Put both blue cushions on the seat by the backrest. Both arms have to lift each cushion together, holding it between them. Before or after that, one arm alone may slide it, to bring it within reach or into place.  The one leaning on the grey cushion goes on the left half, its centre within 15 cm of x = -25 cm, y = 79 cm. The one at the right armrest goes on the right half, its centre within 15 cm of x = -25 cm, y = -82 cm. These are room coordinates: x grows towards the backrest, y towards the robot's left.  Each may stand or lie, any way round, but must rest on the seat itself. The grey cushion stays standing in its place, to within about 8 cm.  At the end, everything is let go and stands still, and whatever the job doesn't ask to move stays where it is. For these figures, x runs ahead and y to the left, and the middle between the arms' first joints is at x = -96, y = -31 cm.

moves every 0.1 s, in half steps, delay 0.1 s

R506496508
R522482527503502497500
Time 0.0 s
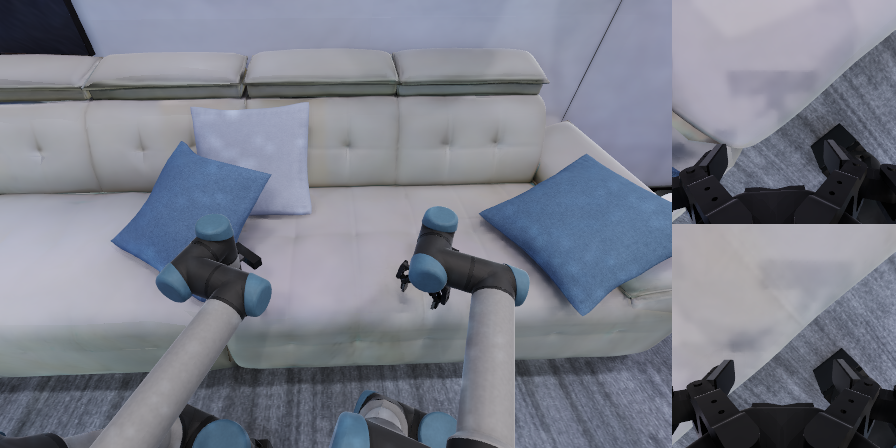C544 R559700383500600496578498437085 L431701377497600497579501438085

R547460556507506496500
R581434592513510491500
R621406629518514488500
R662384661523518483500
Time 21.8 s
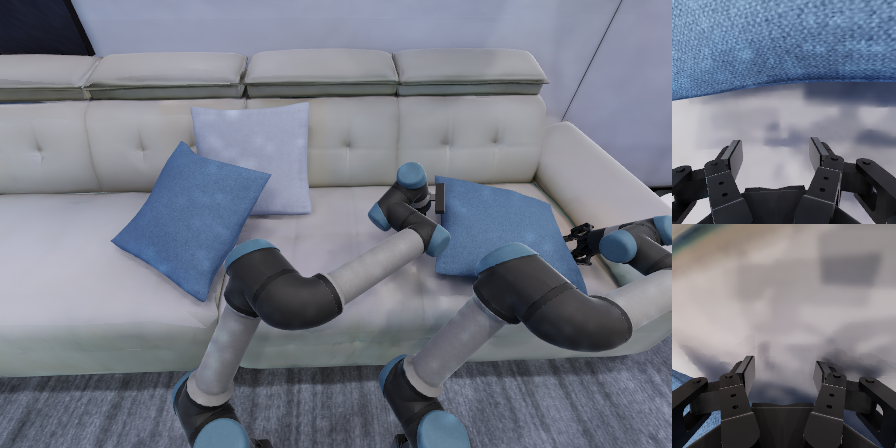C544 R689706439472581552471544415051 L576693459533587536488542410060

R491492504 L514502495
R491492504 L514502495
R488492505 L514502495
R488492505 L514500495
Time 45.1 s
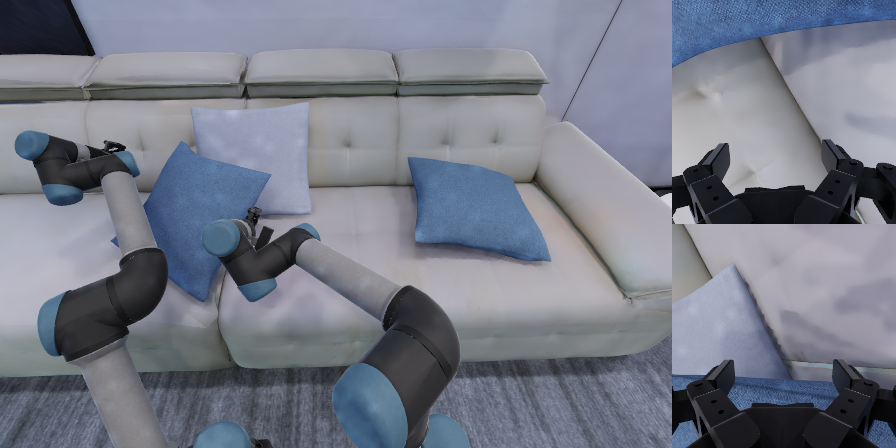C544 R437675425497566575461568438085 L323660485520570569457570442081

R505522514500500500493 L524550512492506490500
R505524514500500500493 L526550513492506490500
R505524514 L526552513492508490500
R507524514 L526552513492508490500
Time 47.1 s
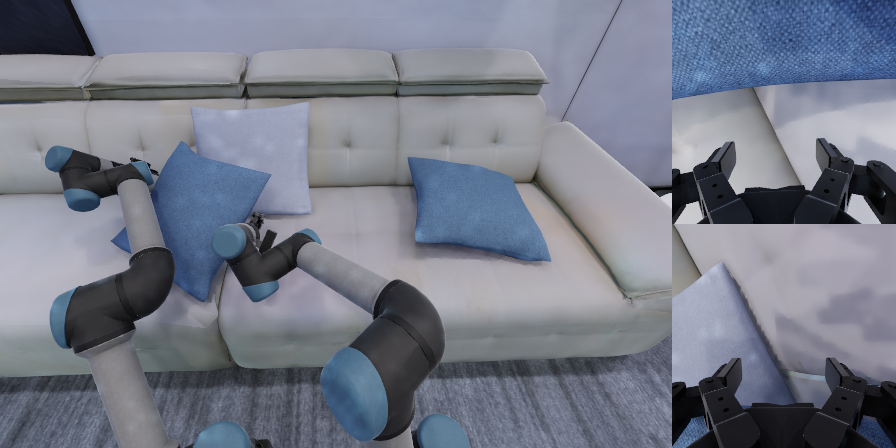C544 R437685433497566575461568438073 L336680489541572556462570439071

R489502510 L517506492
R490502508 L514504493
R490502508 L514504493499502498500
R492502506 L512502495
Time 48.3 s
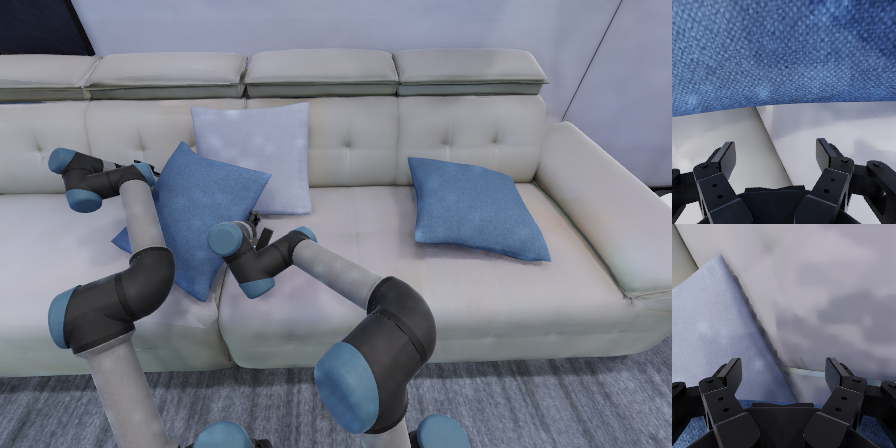C544 R434686435497566575461568438073 L340681487544572554463570439071

R493502502 L510502494497502497500
R493502502 L510502494
R491502502 L512502495
R491502502 L509500496
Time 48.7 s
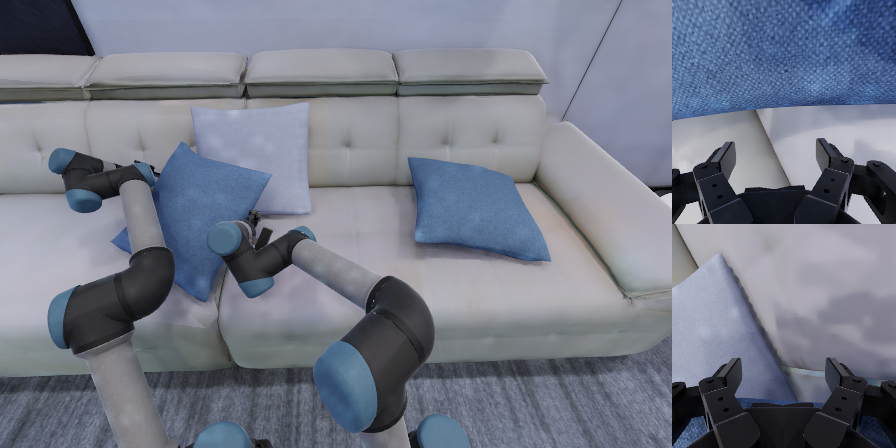C544 R434686436497566575461568438073 L340681486545572553463569438071

R491502502 L509500498
R492502500 L509500498
R492502500 L508500500
R492502498 L508500500
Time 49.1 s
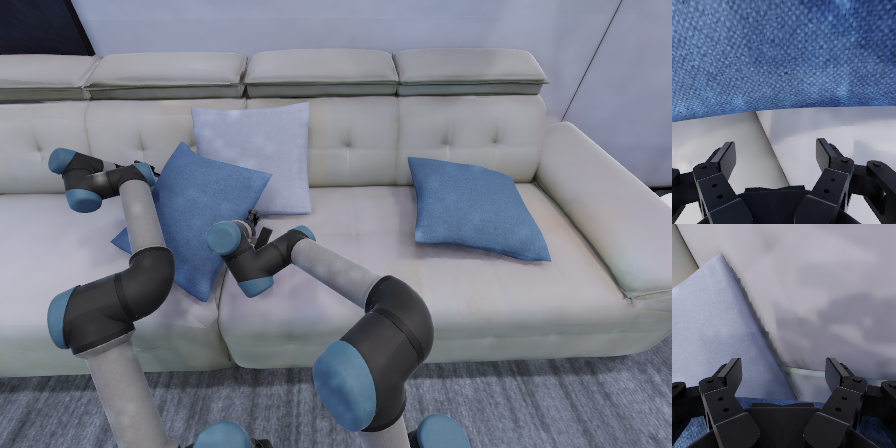C544 R434686436497566575461568438073 L341681486545572553463569438071

R492502498 L508500500
R492502498 L508500500
R492502498 L508500500
R493494496 L502492494499500496500
R491486494499496502500 L495484488499498496500
R490476491499494502500 L491474481499496496500
R487466488499492502500 L486466474501494498500
R485456488499490502500 L482454466501494498500
R483448487499490502500 L477448461501492498500
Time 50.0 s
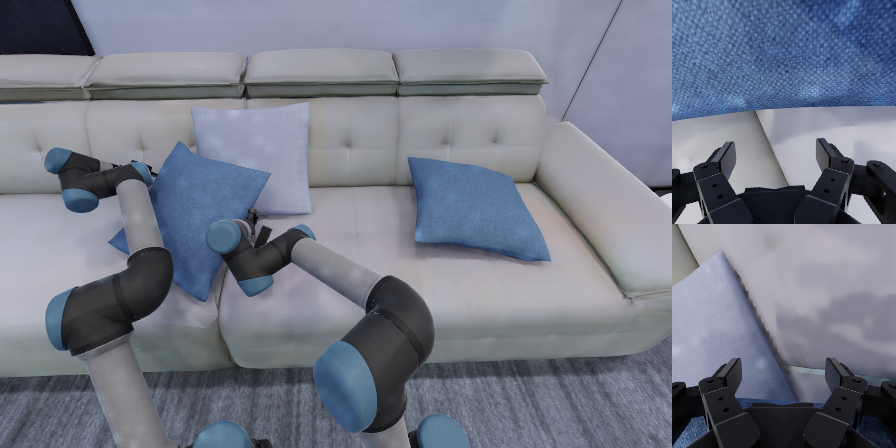C544 R433684436497566575462568438073 L339679484545572553464569437071

R479440484499488502500 L473440453501490498500
R477432484499486502500 L470434449501488498500
R476422481499484502500 L464424441500486500500
R474416481500484500500 L461418436500486500500
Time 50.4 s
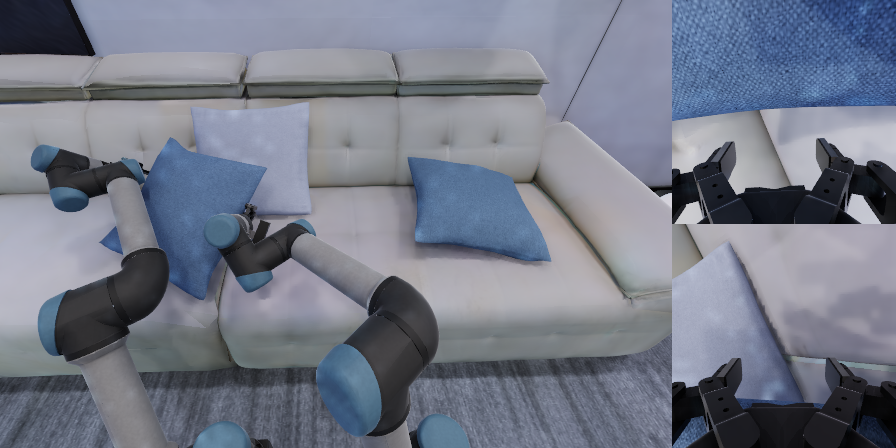C544 R432678434494567574464568436073 L336673479543572555467569436071

R469404477500482500500 L456408426500484500500
R465396476502480501500 L450398416501482498500
R472414480501484502500 L462418434501486498500
R477436484501488502500 L474438452501490498500
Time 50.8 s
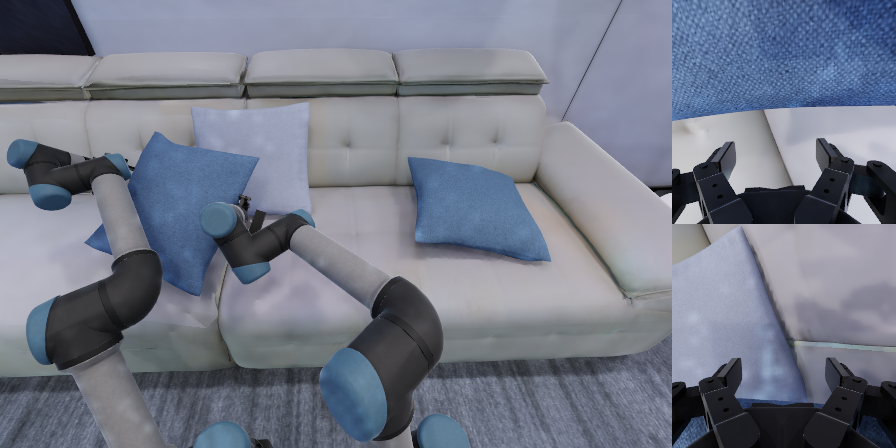C544 R429669433489567574469568434073 L330664471539572558471569434071

R485458488501492502500 L487460472
R490474491 L496476484
R494484492 L500484492
R494488492 L502488494
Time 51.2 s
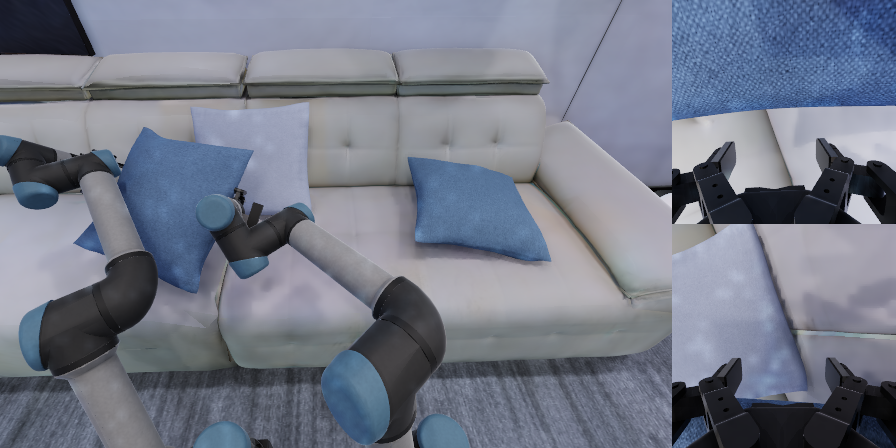C544 R427664432486567573471568433073 L327659467537572559474569433071

R496490493 L503490497
R495490495 L503490497
R495490495 L503490497
R486492496499496502500 L492492492502498501500
R477494500499492502500 L481494487502494501500
R470496502499490502500 L472496480502492501500
R465500507499490502500 L464498478500490500500
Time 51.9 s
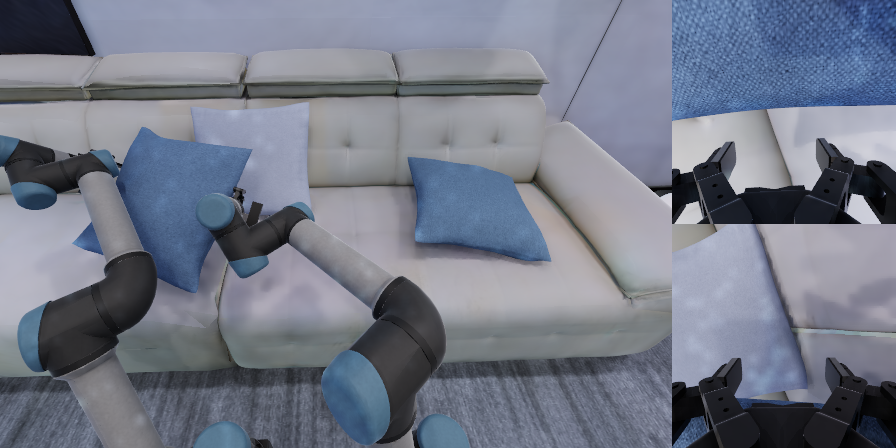C544 R427663432485566573472568433073 L326658466537571560474569433071

R461502508499488502500 L461500475500490500500
R460504510499488502500 L461500475500490500500
R458504510500488500500 L459500475501490498500
R458504510500488500500 L459500475501490498500
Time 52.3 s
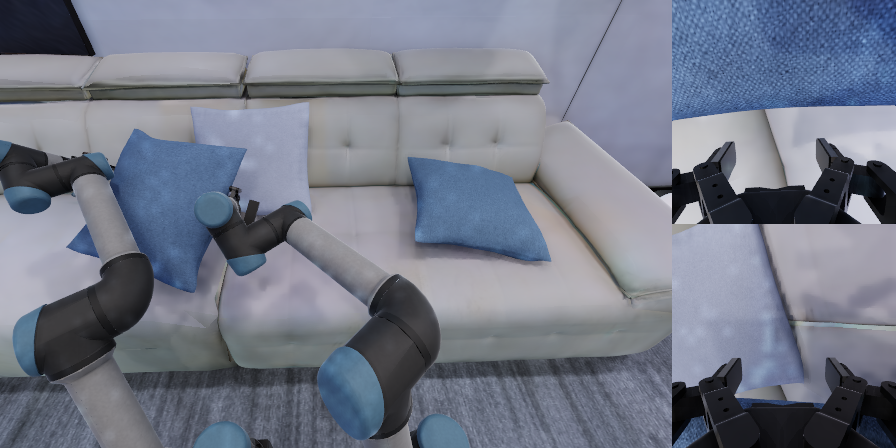C544 R423663433482567572474568431073 L321659463534572561477569432071

R458504510500488500500 L459500475501490498500
R458504510499488502500 L459502475501490498500
R456504509499488502500 L459502475500490500500
R456504509501488502500 L459504475500490500500
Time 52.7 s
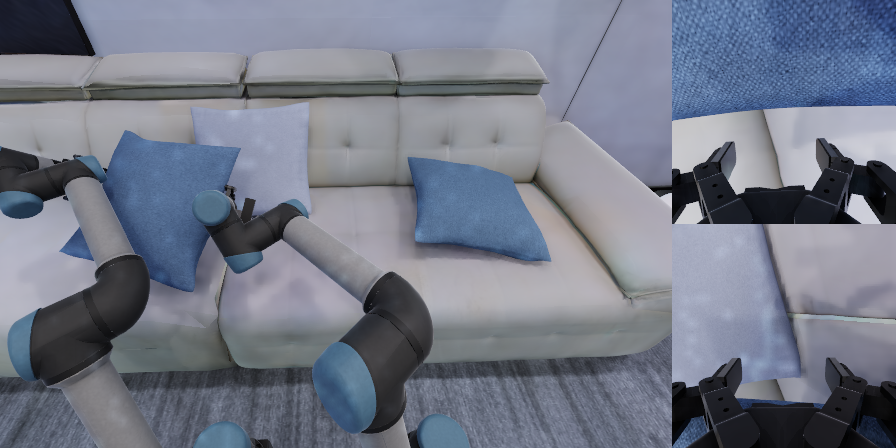C544 R419664435480567572477568430073 L316659460531572562480569431071

R456504509501488502500 L459504475500490500500
R456504509501488502500 L461504475500490500500
R456504509499488502500 L461504475501490498500
R457502507499488502500 L461502475501490498500
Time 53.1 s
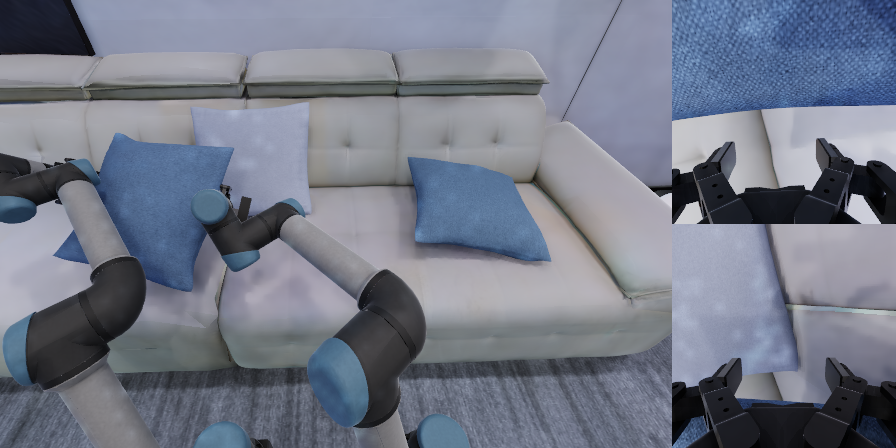C544 R415665436477567571480568429073 L311660458528572564483569430071

R455502507499488502500 L461502475501490498500
R455502507499486502500 L461504475501490498500
R454504508500486500500 L461506475501490498500
R452506508500486500500 L461506475501490498500
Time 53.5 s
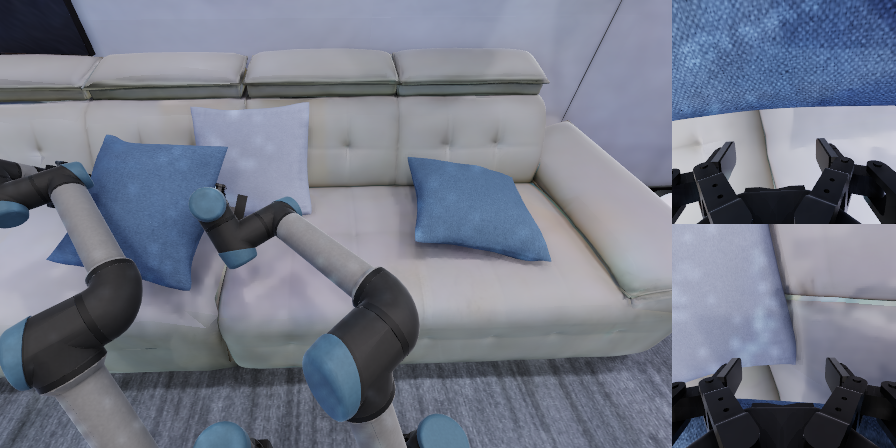C544 R411665438474567570483568429073 L306660454526572565486569429071

R452506508500486500500 L461508475501490498500
R452506508499488502500 L461508475500490500500
R453506506499488502500 L459508475500490500500
R455506505499488502500 L463508478500490500500
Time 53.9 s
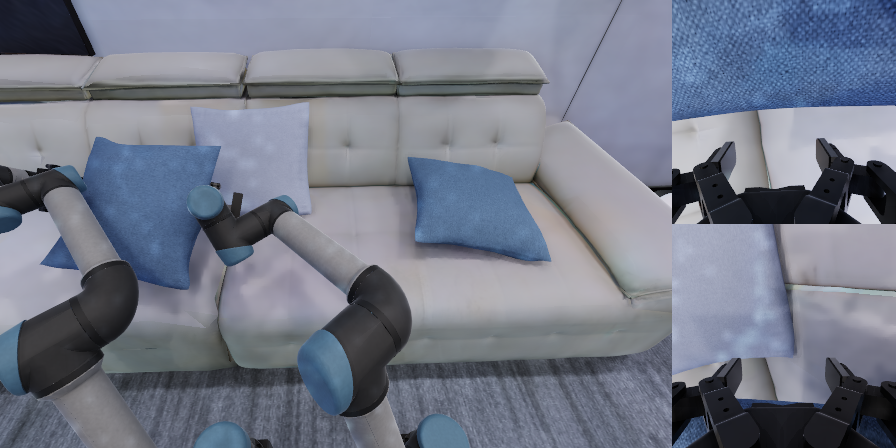C544 R406666440471567568486568428073 L301661451523571566489569429071

R453504504499488502500 L463508478501490498500
R453504504499486502500 L463508478501490498500
R451504506500486500500 L463510478501490498500
R449506505500486500500 L461512475501490498500
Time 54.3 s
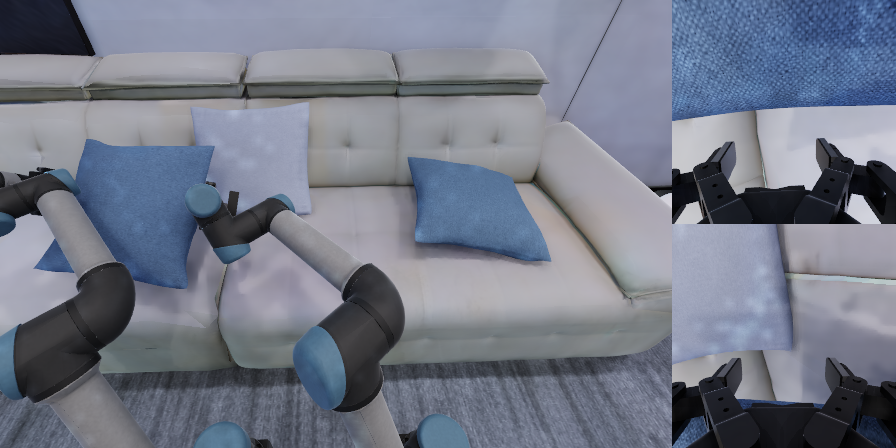C544 R402667441468567567489568427073 L296661448520571567492570429071

R449506505500486500500 L461512475501490498500
R449506505499486502500 L461512475499490498500
R449506503499486502500 L461512475499490498500
R454506502499488502500 L464512480499492498500
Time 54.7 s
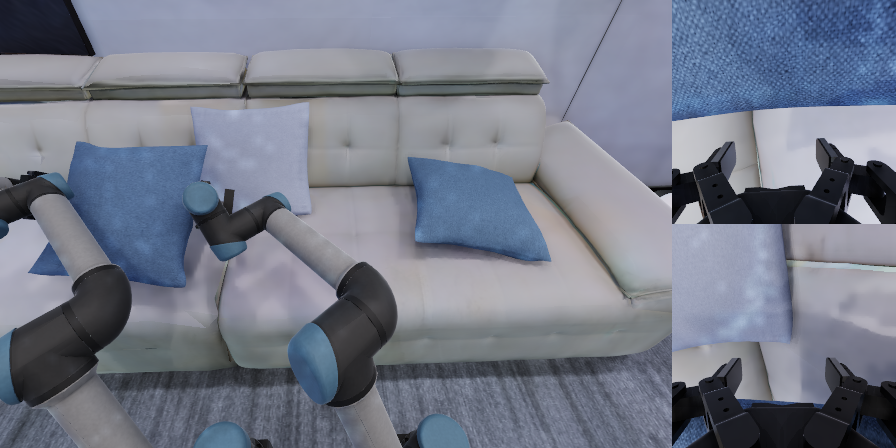C544 R397668443465567566493568427073 L291662445517571568495570428071

R452506502499488502500 L464512480501492498500
R452506502500488500500 L464512480501490498500
R449506503500488500500 L463512478501490498500
R448508503500486500500 L461512475501490498500
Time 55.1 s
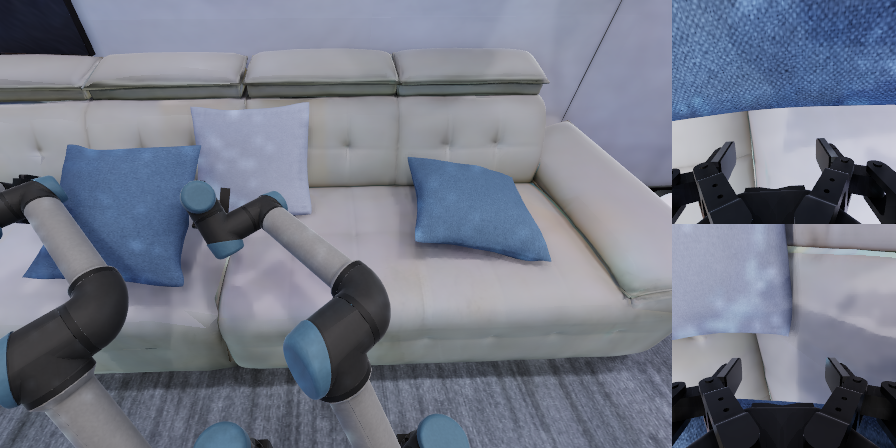C544 R393669444462566564495568427073 L287663442514571569498569428071

R448508503499486502500 L461512475501490498500
R446508502499486502500 L461514475501490498500
R446508502499486502500 L461514475501490498500
R454508500500488500500 L468514481501492498500
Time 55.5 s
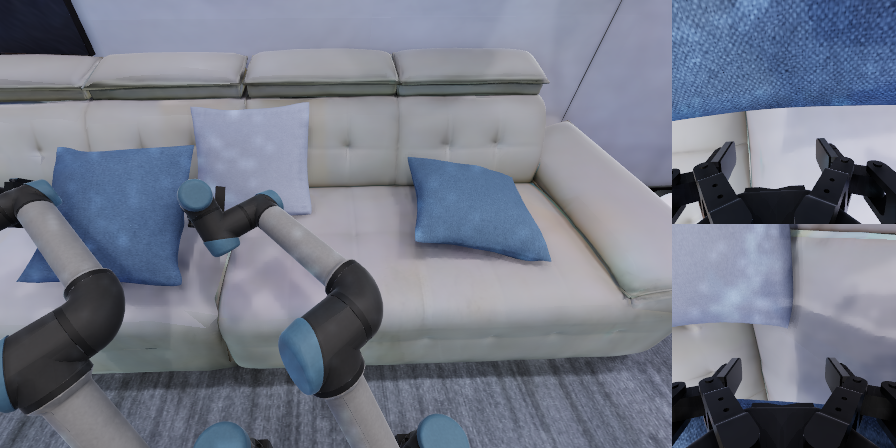C544 R388670446459566563499568427073 L282664439511571569501570428071

R452508500500488500500 L468514481500492500500
R452510500498488499500 L466516481498492499500
R449510499498488499500 L464518480498490499500
R446512500498488501500 L463518478499490498500
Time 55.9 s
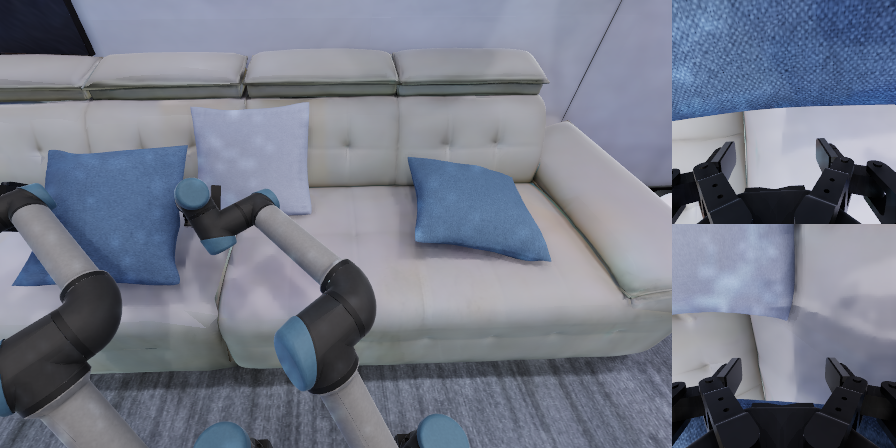C544 R383671447457566561502568427073 L278665436508571570504570428071

R444512500499488502500 L461518477501490498500
R444512500499488502500 L461518477501490498500
R445512498499488502500 L463516478501490498500
R447514498500488500500 L462520480501490498500
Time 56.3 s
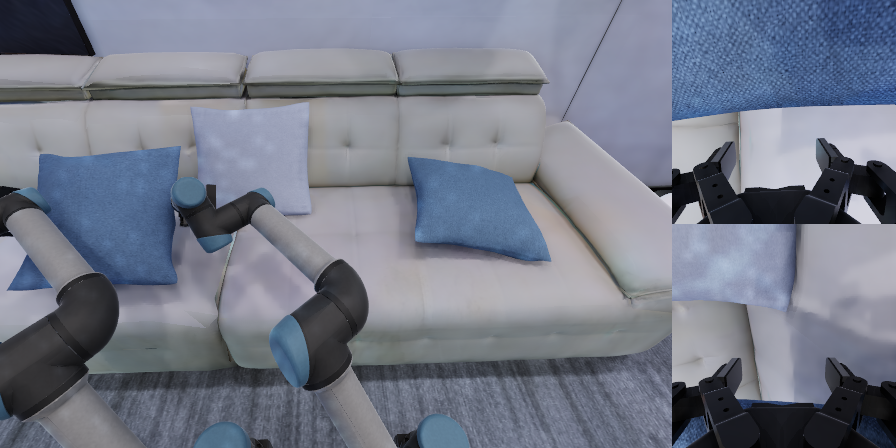C544 R378672449454567559505568427073 L273666433505571570507569428071

R447516498500488500500 L462522480501492498500
R447520496500488500500 L463526482501492498500
R447520496500488500500 L463528482501492498500
R448520494499490502500 L465526482500492500500
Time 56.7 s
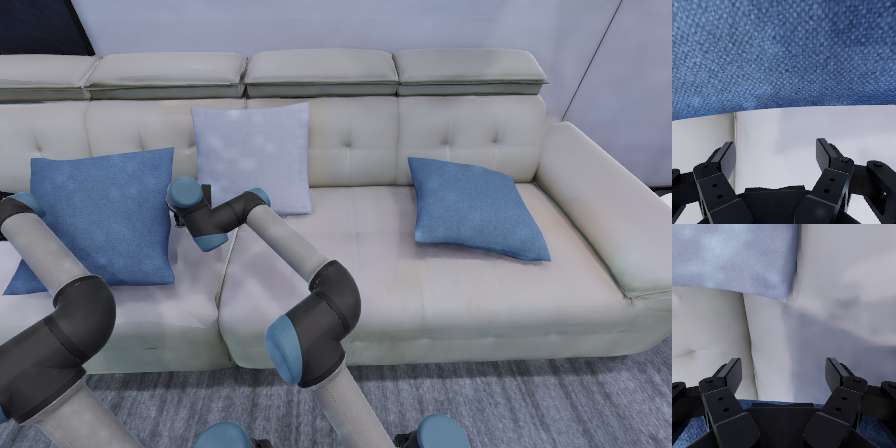C544 R373674450452567557507568427073 L268668430503571570510569429071

R450520495499490502500 L467526483500494500500
R460516494499492502500 L474522489
R465518491499494502500 L479524492
R470518490 L482526497
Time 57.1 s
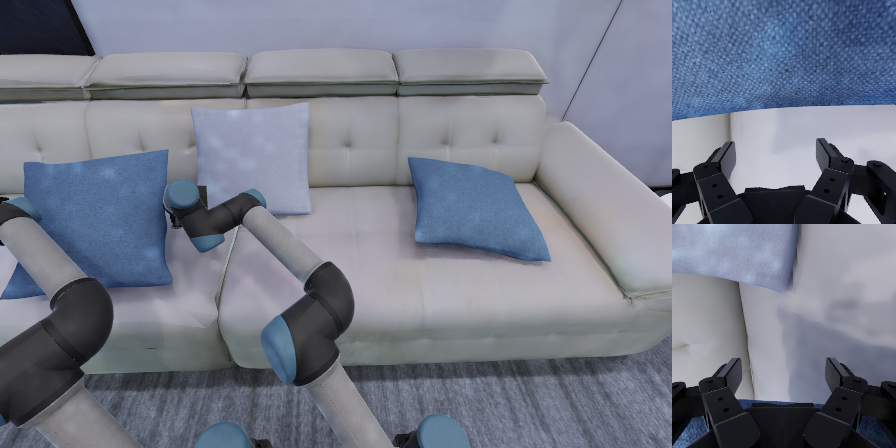C544 R368677451450566556509568427073 L265671428500571570512570429071

R472520488 L485528500
R474520489 L485528500
R476518488 L487526501
R476518488 L489524501
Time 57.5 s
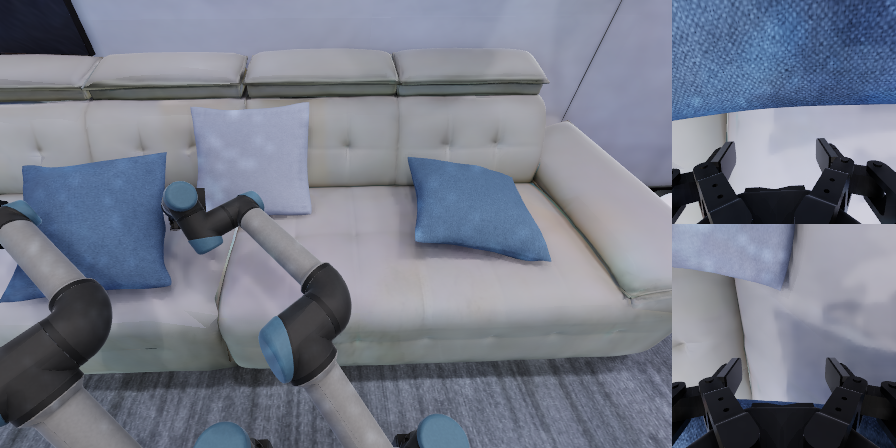C544 R366679451450566555510568427073 L263673428500571570512569429071

R478516488 L491524502
R478514488 L491522502
R482510489 L493520502
R482508489 L495518503
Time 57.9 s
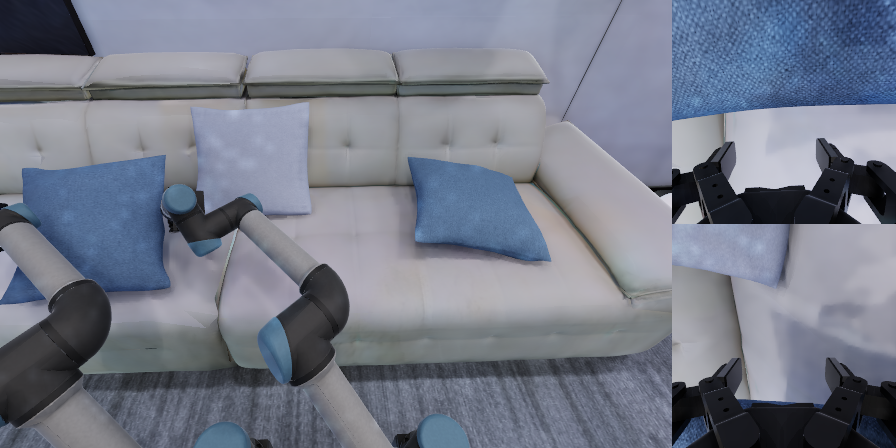C544 R365682451450566555510568427073 L261675427500572570512569429071

R484508490 L495518503
R485508488 L497516503
R485506488 L497516503
R485506488 L497516503
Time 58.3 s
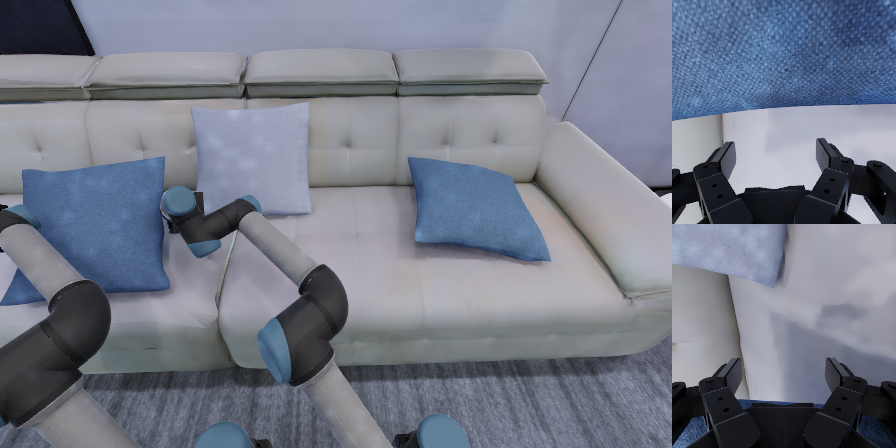C544 R364683451450566555510568427073 L260677427500571570512569429071

R485506488 L497516503
R485506488 L497516503
R485506488 L497516503
R485506488 L497514503
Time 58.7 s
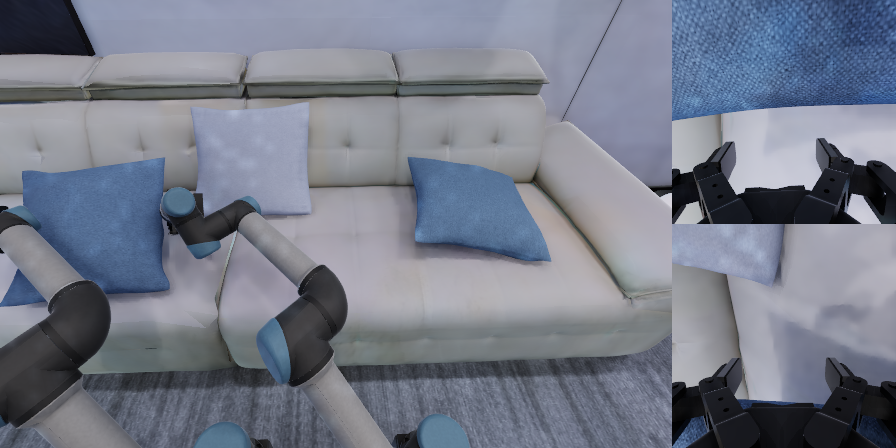C544 R363684451450566555510568427073 L260678427500571570512569429071

R485506488 L497514503
R484504490 L497514503
R484504490 L497512503
R484504490 L497512503
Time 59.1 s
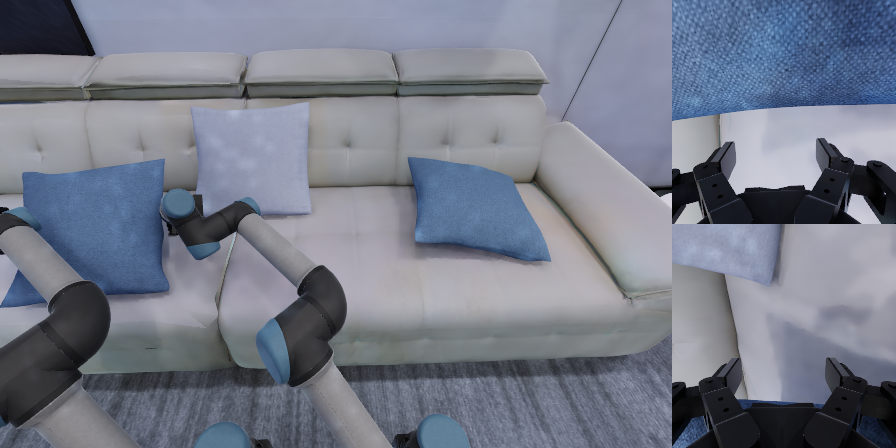C544 R363685451450567555510568427073 L259679427500572570512569429071

R487504488 L499512504
R487504488 L499512504
R487502488 L499510504
R487500488 L499510502
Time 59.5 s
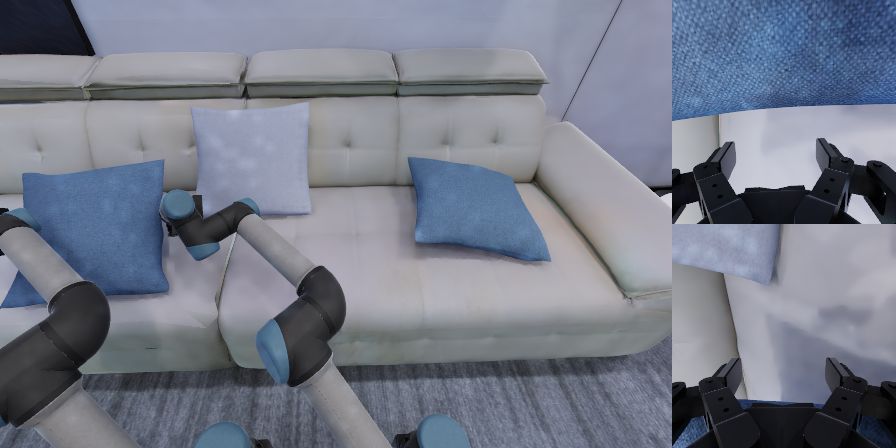C544 R362686451450566555510568427073 L259680427500572570512569429071

R489500489 L501508502
R489500489 L501508502
R489498487 L501508502
R489498487 L501506502
R489498487 L501506502
R490498489 L503506505
R503498490 L491506502502498499500
R514496493 L480504499
R526494497 L468504498504496501500
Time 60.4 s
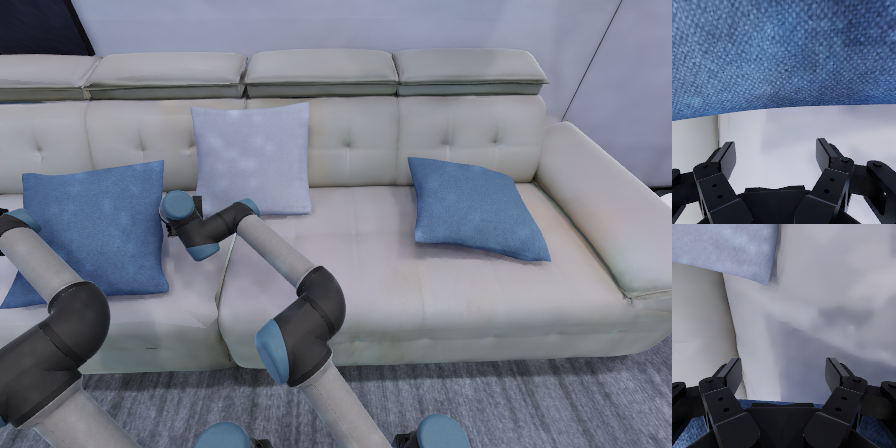C544 R362686451450566555510568427073 L258680427500571570512570429071

R523494498 L468502496
R531488500 L463500490505496503500
R537484502 L462496488505494503500
R541480501 L459494485505494505500
